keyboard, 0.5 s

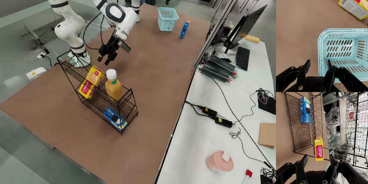R -185 550 616, -52 63 -58, -41 -78 -48, 70. L 434 635 1922, 0 100 -9, 5 -9 -100, 59. Camera 865, 6 81 58, 100 -7 0

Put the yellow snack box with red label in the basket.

L> x1
